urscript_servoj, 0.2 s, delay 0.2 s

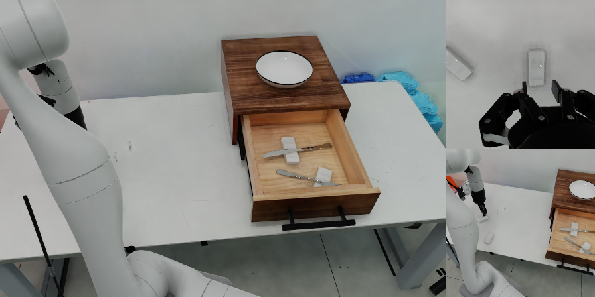R joints 77 66 226 89 177 -62 -251, 303 498 70, -1 0 -100, 40 92 0, 46. Camera -194 -88 858, 64 23 -73, 35 -94 0
servoj([1.3457, 1.1533, 3.9425, 1.5520, 3.0951, -1.0835, -4.3851])
rq_move(122)

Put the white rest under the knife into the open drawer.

servoj([1.3325, 1.1217, 3.9400, 1.5903, 3.0828, -1.0113, -4.3884])
rq_move(119)
